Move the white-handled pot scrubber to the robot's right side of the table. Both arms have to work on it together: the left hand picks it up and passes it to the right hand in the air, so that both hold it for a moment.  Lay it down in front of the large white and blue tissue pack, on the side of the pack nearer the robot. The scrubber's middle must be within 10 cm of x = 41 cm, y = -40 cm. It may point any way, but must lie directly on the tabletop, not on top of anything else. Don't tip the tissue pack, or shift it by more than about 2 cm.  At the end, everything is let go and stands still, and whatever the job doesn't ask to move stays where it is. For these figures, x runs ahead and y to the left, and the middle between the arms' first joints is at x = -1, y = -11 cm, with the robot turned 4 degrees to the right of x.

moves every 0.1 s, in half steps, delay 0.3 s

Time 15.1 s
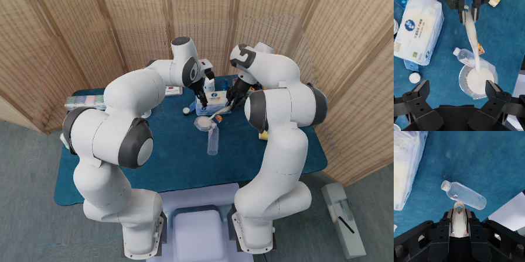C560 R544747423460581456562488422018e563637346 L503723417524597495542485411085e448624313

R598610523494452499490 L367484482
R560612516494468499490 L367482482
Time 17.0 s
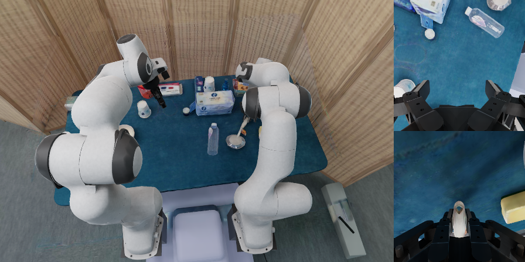C560 R571781427482579442588487454018e567660368 L461717411525597494542484411085e443621299

L499494504
L500496502
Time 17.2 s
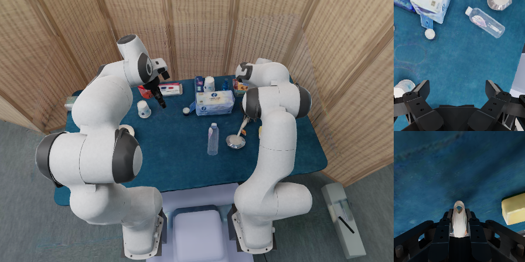C560 R571782427482579442588487454018e567661368 L461718411525597494542484411085e443621299

hold
hold
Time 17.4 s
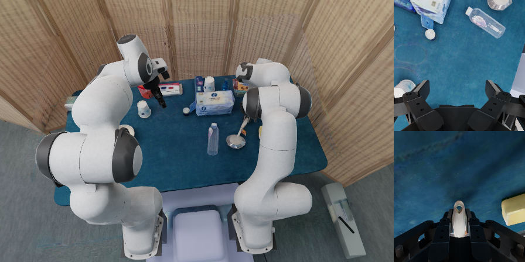C560 R571782427481579442588487454018e567661368 L461717412525597495542484411085e443621299

hold
hold
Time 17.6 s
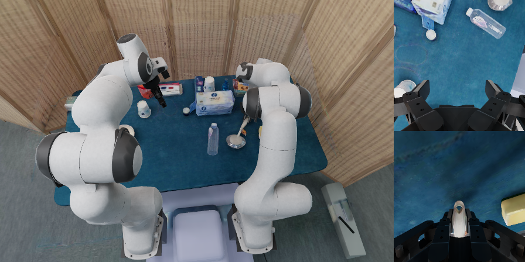C560 R571782427481579442588487454018e567661368 L461717412525597495542485411085e443621299

hold
hold
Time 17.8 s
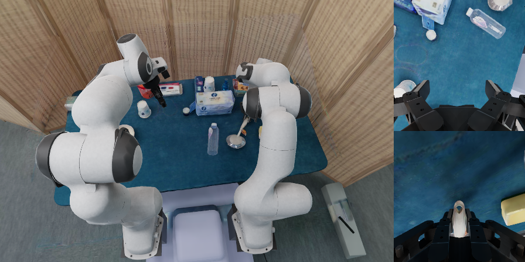C560 R571782427482579442587486454018e567661368 L461717412525597495542485411085e443621299

R498498500500500500530
R498498500500500500530
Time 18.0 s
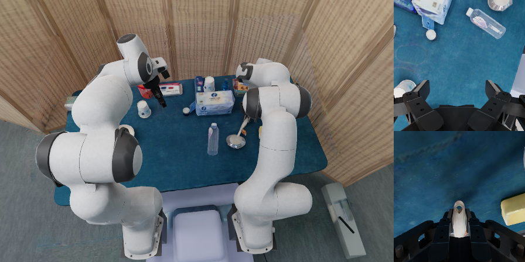C560 R571782427482579442587486453018e567661368 L461717412525597495543484411085e443621299

R499492504500500500530
R501486508500500500521
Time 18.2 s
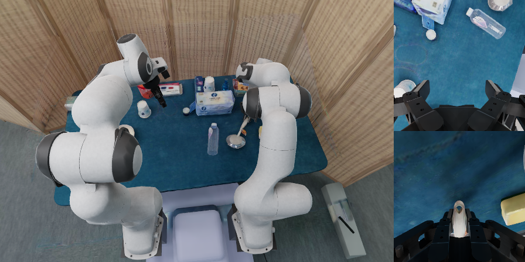C560 R571782427482579442587486453018e567661368 L461717412525597495543484411085e443621300

R508454527498500500508
R514422546
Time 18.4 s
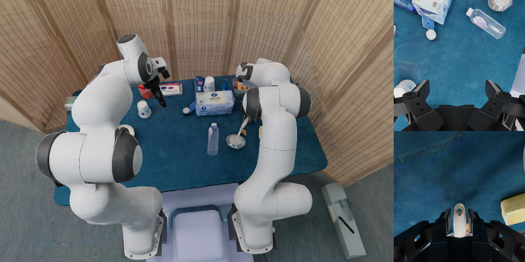C560 R571782427482579442587486453034e567661368 L461717412525597495543484411085e443621300

R518392549
R518376547
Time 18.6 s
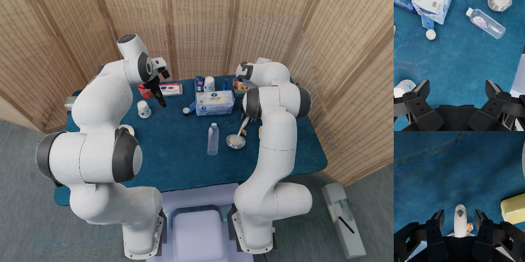C560 R571781428482580442587486453048e568661368 L461717412525597495543484411085e443621300

R514370528
R509364509
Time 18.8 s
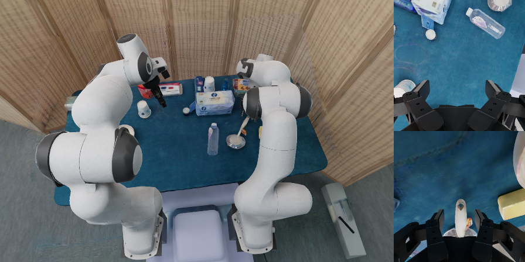C560 R572776431482579442587486453048e568661368 L461717412525597495543484411085e443621300

R504398497
R501434490
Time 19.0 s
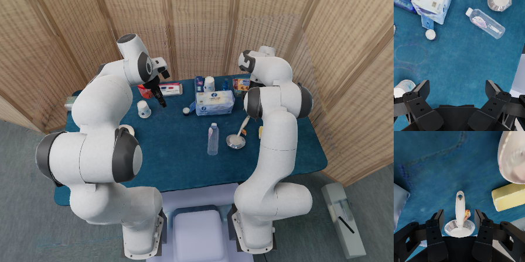C560 R573767435482579442587485453048e569661368 L461717412525597494543484411085e443621300

R500466486
R498488484
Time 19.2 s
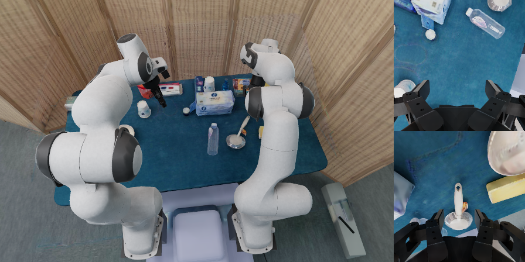C560 R574758437482579442587485453048e569659367 L461717412525597494543484411085e443621300

R498494484
R500494486
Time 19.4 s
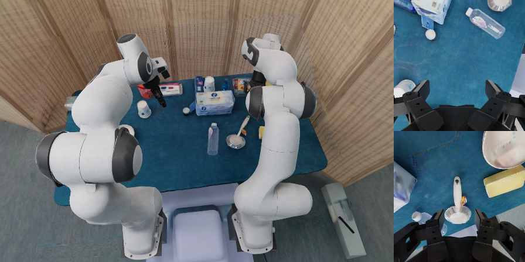C560 R574753438482580443587486453048e569657366 L461717412525597494543484411085e443621300

R499494490
R499492492
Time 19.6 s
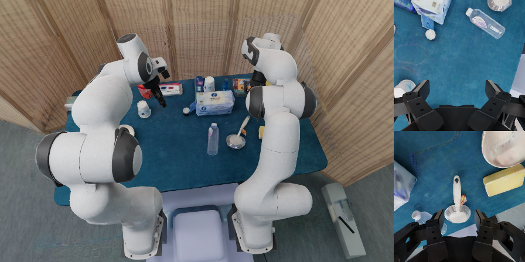C560 R574753437482580442587485453048e569657366 L461717412525597494543484411085e443621300

R499492494
R499492496
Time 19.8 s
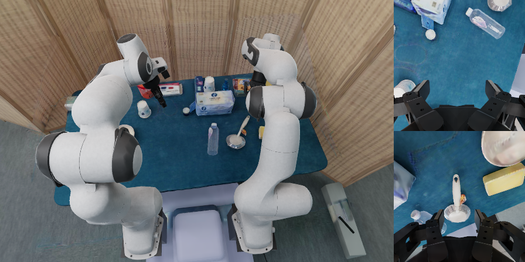C560 R574753436482579441587485453048e569657366 L461717412525597494543484411085e443621300

R498494498
hold
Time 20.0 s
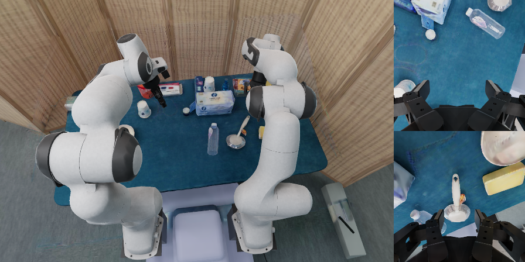C560 R574753436482579441587485453048e569657366 L461717412525597494543484411085e443621300

hold
R500504502
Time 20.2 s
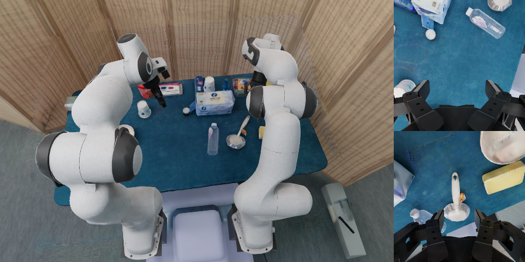C560 R574752435482579441587485453048e569656365 L461717412525597494543484411085e443621300

R499504504
R501504504
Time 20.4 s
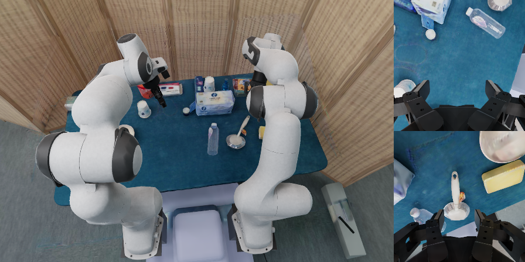C560 R574752435482579441587485453048e569656365 L461717412525597494543484411085e443621300

R501504504
R501504504
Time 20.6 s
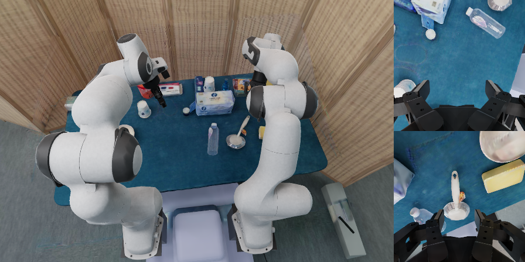C560 R574752435482579441587485453048e569656365 L461717412525597494543484411085e443621300

R501504504
R501504504
R501504504
R501504504
R502504502
R500504502
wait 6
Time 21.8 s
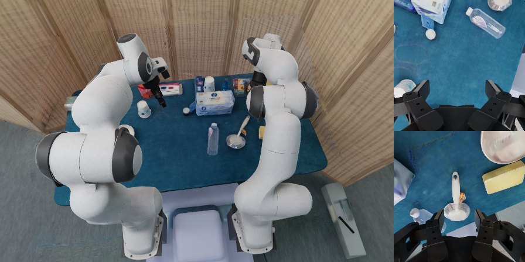C560 R574752435482579441587486453048e569656365 L461717412525597494543484411085e443621300

done
